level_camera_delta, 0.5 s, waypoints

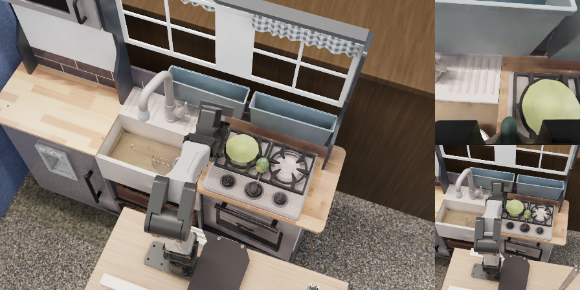R -10 1396 784, 19 77 60, 96 -1 -29, 19. Camera 1456, 0 87 50, 100 0 0

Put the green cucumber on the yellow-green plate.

R549490526497489502493
